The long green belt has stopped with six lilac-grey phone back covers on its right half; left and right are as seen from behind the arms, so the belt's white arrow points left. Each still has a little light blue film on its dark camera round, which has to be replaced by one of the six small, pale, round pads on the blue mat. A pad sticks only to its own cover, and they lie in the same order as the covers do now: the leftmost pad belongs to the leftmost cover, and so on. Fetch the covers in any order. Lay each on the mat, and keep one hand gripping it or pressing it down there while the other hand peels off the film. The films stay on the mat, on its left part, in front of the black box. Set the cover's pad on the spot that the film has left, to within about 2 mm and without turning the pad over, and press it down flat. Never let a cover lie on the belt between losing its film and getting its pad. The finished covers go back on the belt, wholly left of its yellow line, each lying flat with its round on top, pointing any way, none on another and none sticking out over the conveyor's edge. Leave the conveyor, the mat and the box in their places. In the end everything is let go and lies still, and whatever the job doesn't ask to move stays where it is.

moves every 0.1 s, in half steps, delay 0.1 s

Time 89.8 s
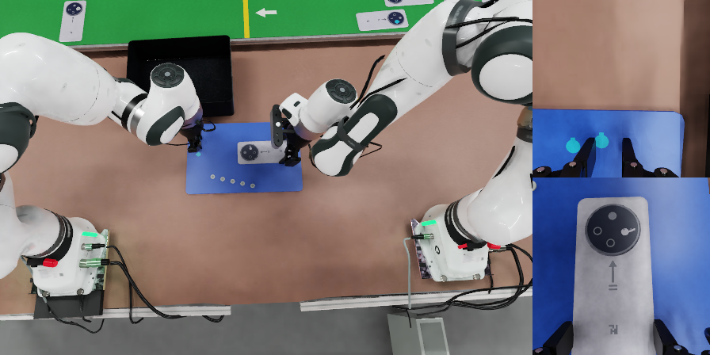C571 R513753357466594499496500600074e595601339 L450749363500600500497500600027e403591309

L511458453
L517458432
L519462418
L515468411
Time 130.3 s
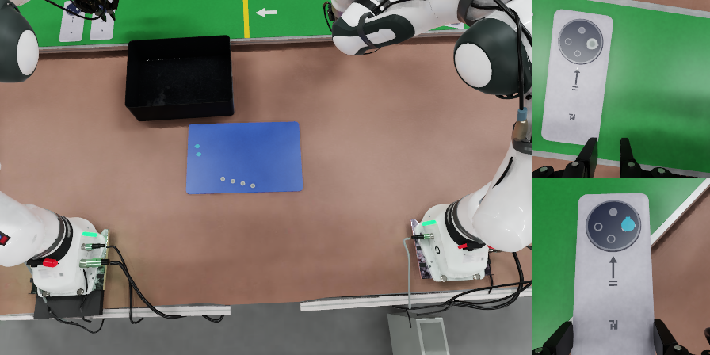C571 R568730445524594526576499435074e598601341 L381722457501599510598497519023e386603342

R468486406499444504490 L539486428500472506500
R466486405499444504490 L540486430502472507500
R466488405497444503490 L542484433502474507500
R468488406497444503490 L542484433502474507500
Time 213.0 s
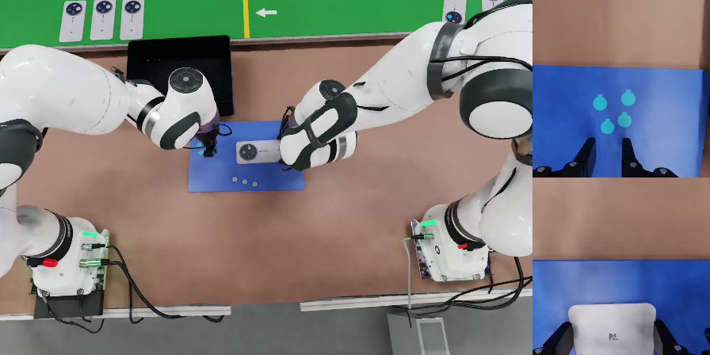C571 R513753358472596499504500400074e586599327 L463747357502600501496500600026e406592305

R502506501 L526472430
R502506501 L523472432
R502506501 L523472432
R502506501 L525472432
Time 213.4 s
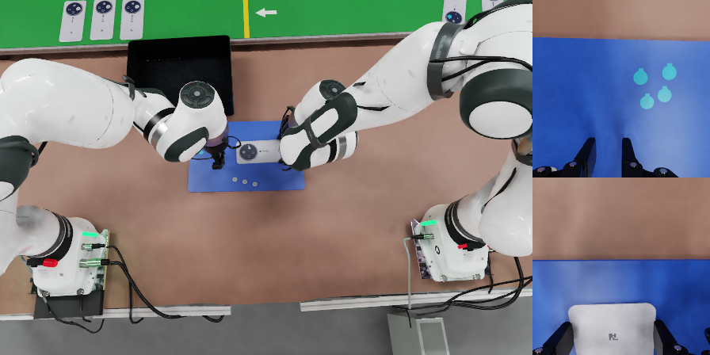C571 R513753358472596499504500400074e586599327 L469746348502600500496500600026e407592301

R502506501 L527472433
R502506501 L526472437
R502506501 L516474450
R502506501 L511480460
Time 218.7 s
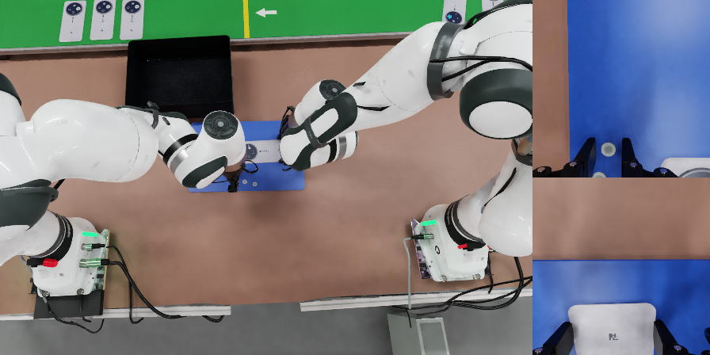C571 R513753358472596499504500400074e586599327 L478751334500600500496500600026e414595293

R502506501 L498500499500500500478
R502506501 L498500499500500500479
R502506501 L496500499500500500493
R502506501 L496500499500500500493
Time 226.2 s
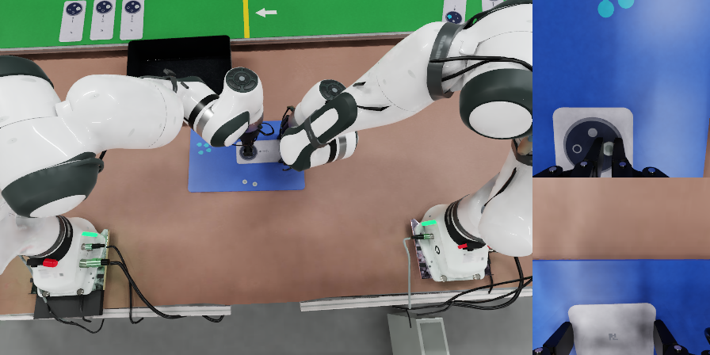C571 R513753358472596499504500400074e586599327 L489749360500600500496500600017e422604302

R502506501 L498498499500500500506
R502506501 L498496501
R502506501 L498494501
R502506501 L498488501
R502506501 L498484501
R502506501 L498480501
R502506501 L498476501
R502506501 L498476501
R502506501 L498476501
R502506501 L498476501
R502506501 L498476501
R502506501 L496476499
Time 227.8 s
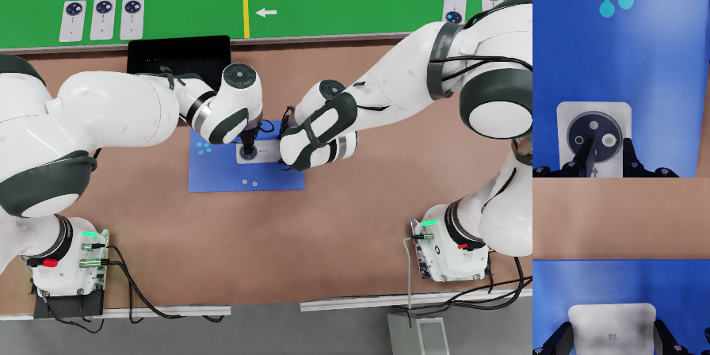C571 R513753358472596499504500400074e586599327 L489746360501600500495500600028e421602302

R502506501 L496502501
R502506501 L498502501
R502506501
R502506501
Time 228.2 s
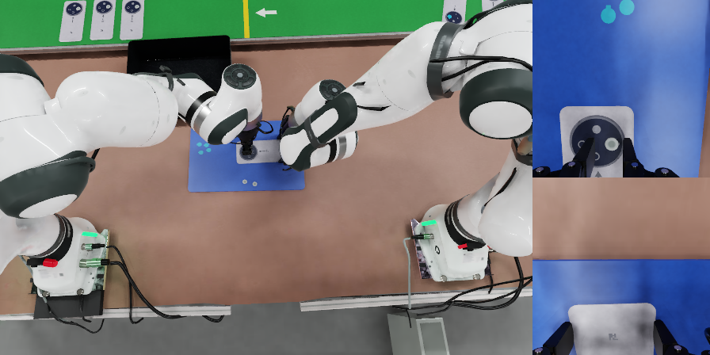C571 R513753358472596499504500400074e586599327 L488746359500600500497500600028e420602301

R502506501
R502506501
R502506501
R502506501
R502506501
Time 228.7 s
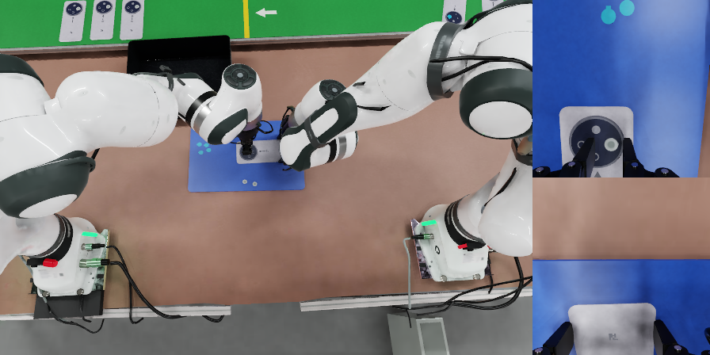C571 R513753358472596499504500400074e586599327 L488746359500600500496500600028e420602301

R502506501
R502506501
R502506501 L501502502500500500473
R502506501 L501502502500500500473
R502506501 L501506502500500500474
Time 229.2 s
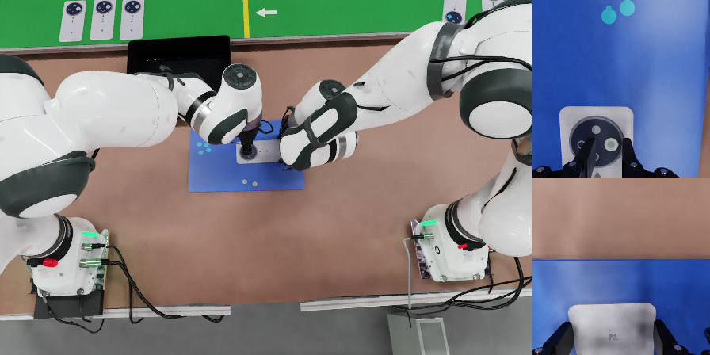C571 R513753358472596499504500400074e586599327 L488746359500600500496500600009e420602301

R502506501 L501508502500500500491
R502506501 L501512502
R502506501 L503516503
R502506501 L503518503
R502506501 L503522503
R502506501 L503524503
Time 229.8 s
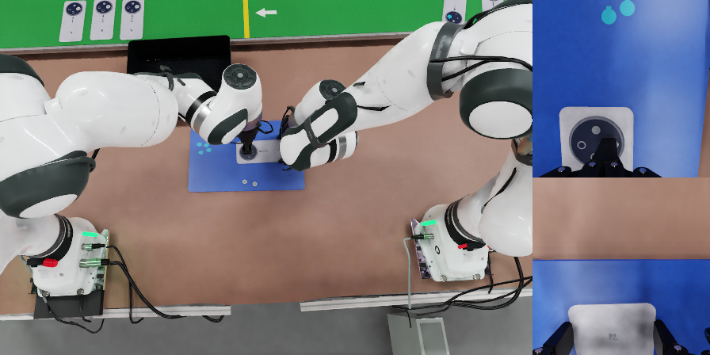C571 R513753358472596499504500400074e586599327 L488746359500600500496500600001e420602301

R502506501 L503524503
R502506501 L504522501
R502506501 L506520502
R502506501 L507520504
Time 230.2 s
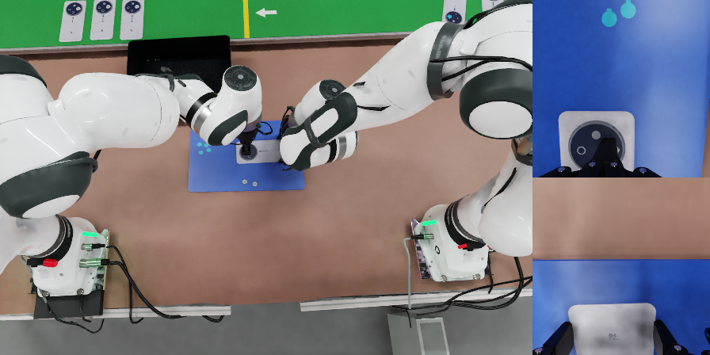C571 R513753358472596499504500400074e586599327 L487748359499600500496500600001e421602301

R502506501 L507518504
R502506501 L507518504
R502506501 L507516504
R502506501 L509516505
R502506501 L509514505
R502506501 L509506507
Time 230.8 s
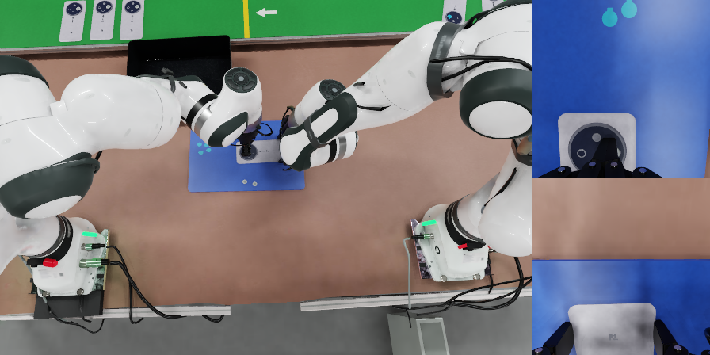C571 R513753358472596499504500400074e586599327 L487749359498600500496500600001e421603301

R502506501 L509496507
R502506501 L509488507
R502506501 L509482507
R502506501 L509476507501498496530
R502506501 L507474504501498498530
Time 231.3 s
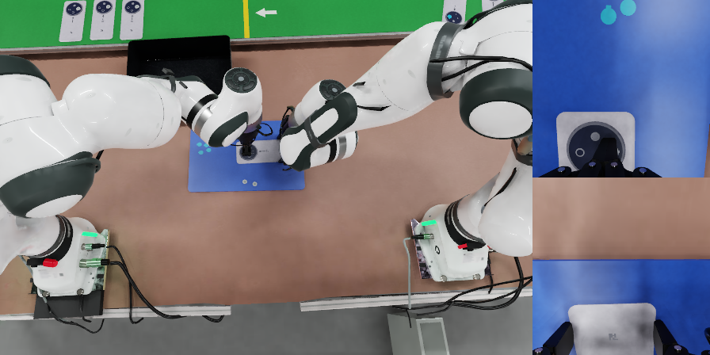C571 R513753358472596499504500400074e586599327 L488749359499600500496500600001e422603302

R502506501 L504474501499498498540
R502506501 L500474500498498499540
R502506501 L499474498498498499540
R502506501 L497476497498498499540
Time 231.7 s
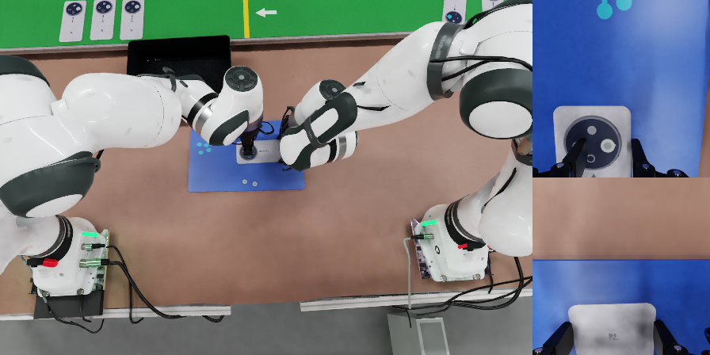C571 R513753358472596499504500400074e586599327 L489748360500600501496499600049e422603302

R502506501 L497476495498498499535
R502506501 L497478495498500499520
R502506501 L497478495498500499508
R502506501 L496478493
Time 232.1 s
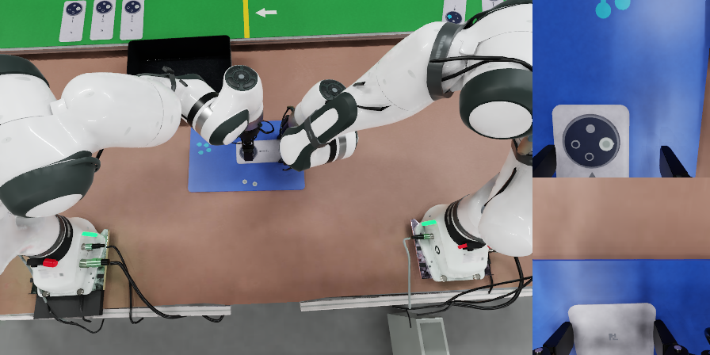C571 R513753358472596499504500400074e586599327 L489747361500600501496499600090e421603302

R502506501 L494484492
R502506501 L492490492
R502506501 L491498493
R502506501 L491504493
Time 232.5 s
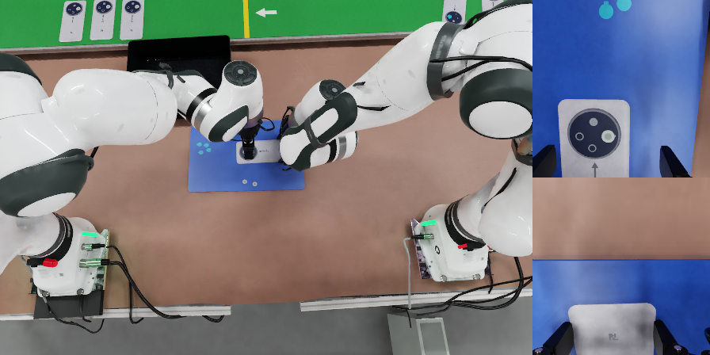C571 R513753358472596499504500400074e586599327 L489744360501600500495500600090e420601302

R502506501 L495506496
R502506501 L498504499
R502506501
R502506501 L500500506
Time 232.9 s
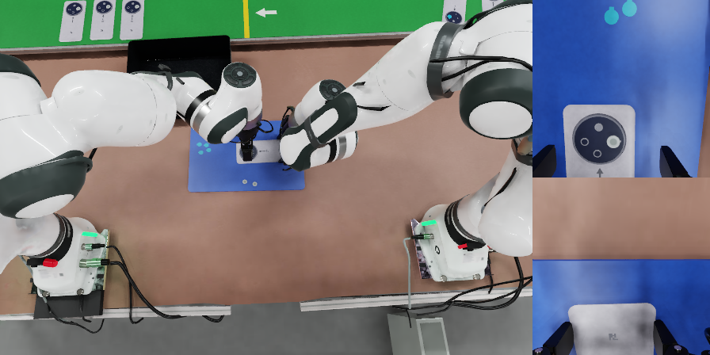C571 R513753358472596499504500400074e586599327 L488745359500600499496501600090e420601301

R502506501 L500500506
R502506501 L501500504
R502506501 L503500503
R502506501
R502506501
R502506501
R502506501
R502506501
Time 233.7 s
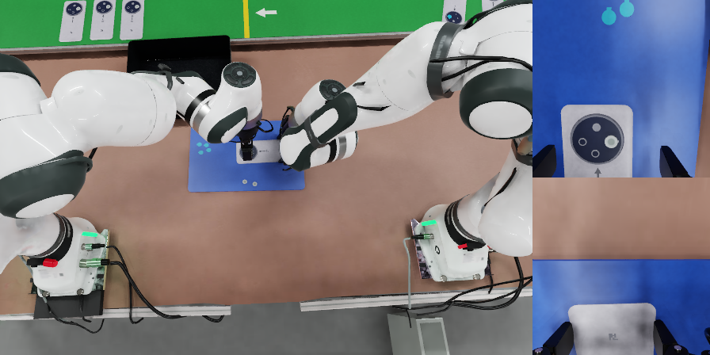C571 R513753358472596499504500400074e586599327 L488745359500600500496500600090e420601301

R502506501
R502506501
R502506501500500500517
R502506501500500500517
R502504501500500500517
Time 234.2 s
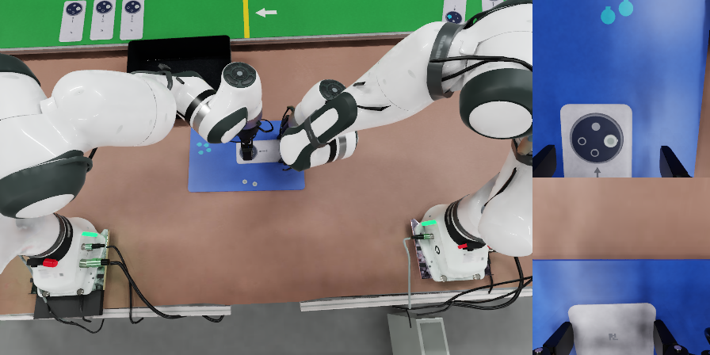C571 R514753358472596499504500400083e586600327 L488745360500600500496500600090e420601301

R502500501500502500507
R502476501
R500500500500500500500 L500500500
hold
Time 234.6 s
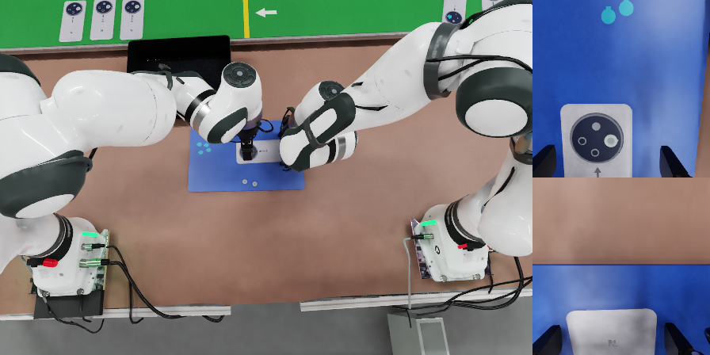C571 R514754358473596499505500400090e586600327 L488745360500600500496500600090e420601301

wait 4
R500498500
hold
R504482501
R506468500
R515440504
R525410507500498500500
R526404503
R542394506499496498500
R558394508497494495500
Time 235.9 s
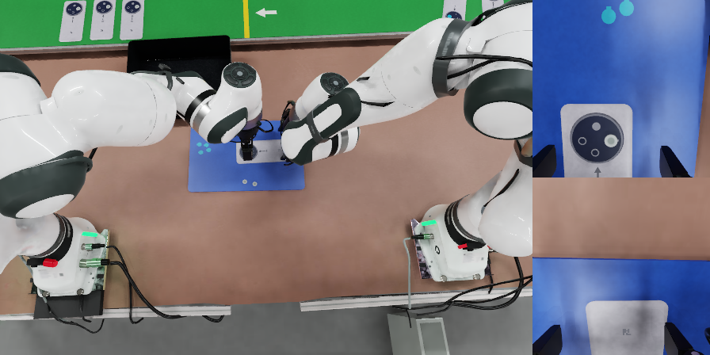C571 R514749361472596499507501400090e588597325 L488745360500600500496500600090e420601301

R572410516498492493500
R579422522498490493500
R580436527498490493500
R580444527497486495500
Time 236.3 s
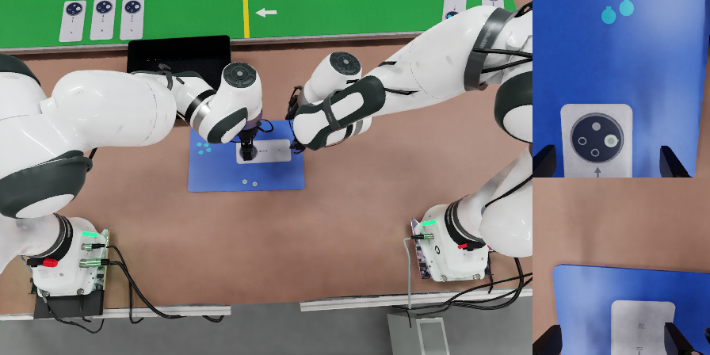C571 R521741367475597498512501401090e596592321 L488745360500600500496500600090e420601301

R579446531499486496500 L506500500
R578446532499484496500 L513502497499500502500
R576444532500484494500 L530504496500500506500
R577444530500484494500 L547506495499500510500
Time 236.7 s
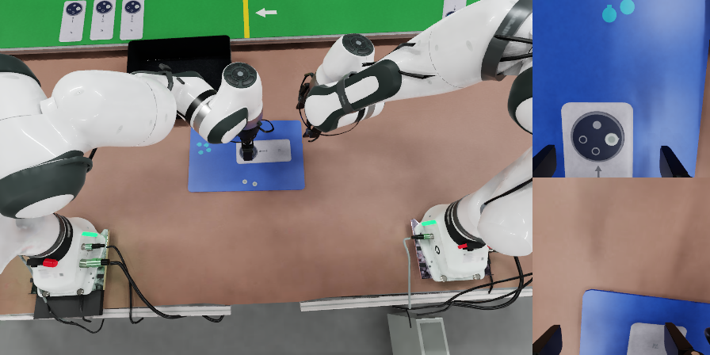C571 R531738376479598497520501402090e601589321 L490744359500600500496500600090e420602301

R575444529499484496500 L560512492498500516500
R572444531499484496500 L573520493499500518500
R570444530499484496500 L574528496501500519500
R570446532499484496500 L571532497501500519500
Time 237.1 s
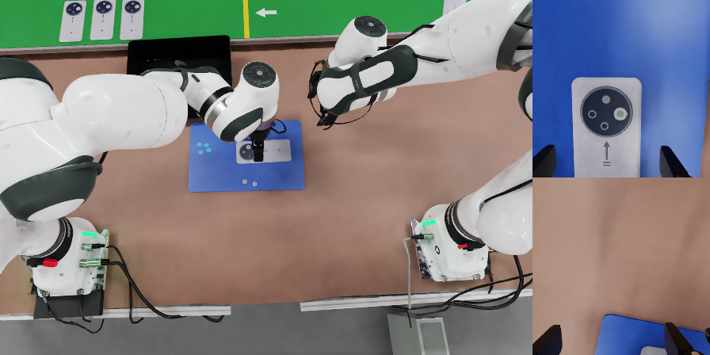C571 R541735383482598496528501404090e605588322 L498743357495600499495501600090e424605301

R565448533499486496500 L561540498501500517500
R565450533499486496500 L550544500500502515500
R565452533499486496500 L532544503501502513500
R565454533499484496500 L520542504499502510500
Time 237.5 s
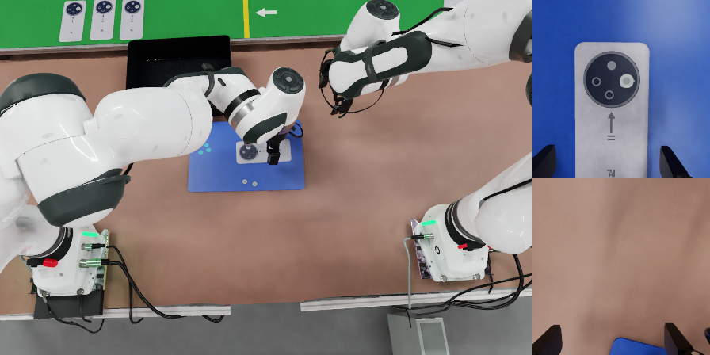C571 R550732391486599496535501406090e608587322 L506747356489599500495500600090e431612300

R565456533499484496500 L510536503500500506500
R565458533499484496500 L506528502e524532490
R565460533501486496500 L502520499e518524488
R565464535501486496500 L504514499
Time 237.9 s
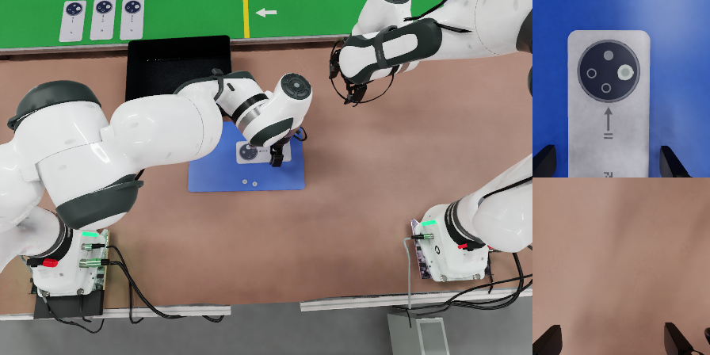C571 R558731397489599495542501409090e610587324 L506751357487599500495499600090e433616300

R565466533501486496500 L505510497
R563470534499484496500 L507510496
R563472534499484496500 L506510493498500501494
R562474538499486496500 L506510493495500503494
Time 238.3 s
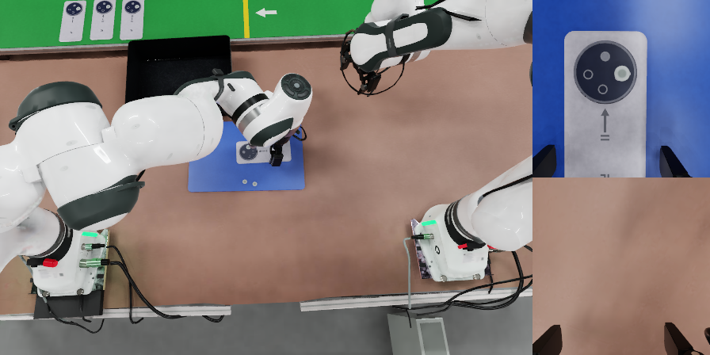C571 R568730404491600496548501413090e612587325 L506751358487599501495498600090e434617300

R561478540499486496500 L506510493496500501491
R561482540499486496500 L505508495e513518485
R561484542499486496500 L504506499498504499494e510512486
R561486542500486494500
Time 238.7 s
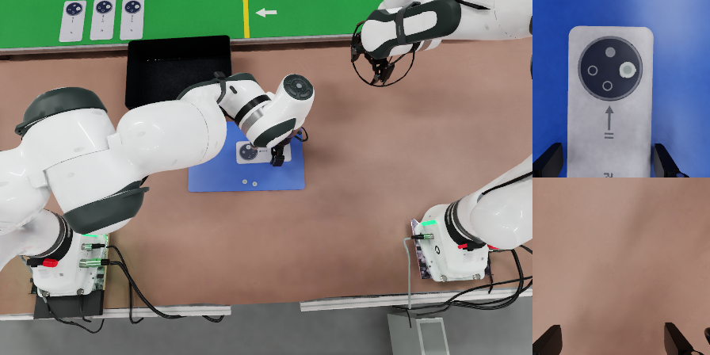C571 R577728411493600497555501416090e613587327 L507752357487599499494500600081e435618299

R560484544502486494500 L500500500499502502493
R560484544502484494500
R560484544502484494500 L498496501498500499483
R561482542500486494500 L496498501498500499486
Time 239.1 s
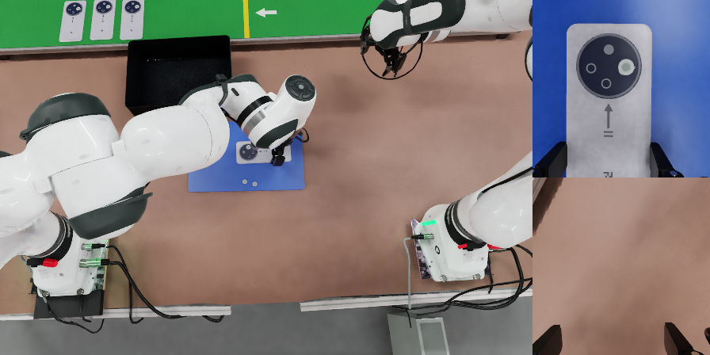C571 R586729419496600499561502421090e614589330 L507752357486599500496500600074e436620297

R560482544499486496500 L496500499498500499487
R560482544499486496500 L496500499500500500487
R562482545501486496500 L496494499
R562482545502486494500 L496486499
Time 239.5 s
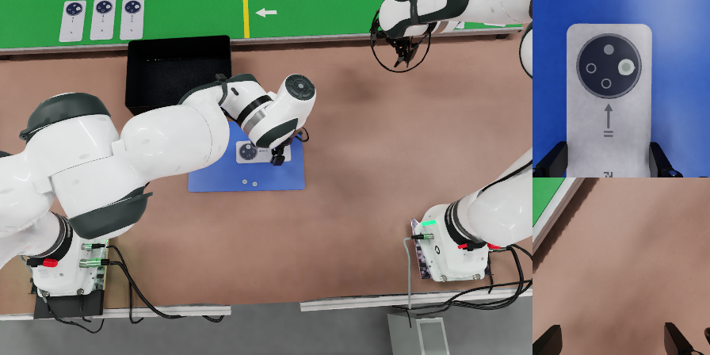C571 R595729426498600500567501426090e615590333 L507752357486599500496500600073e436619297

R560482544502486494500 L496468499
R558482543502486494500 L496450499
R558482545501486496500 L497422495
R560482546501486496500 L498398493
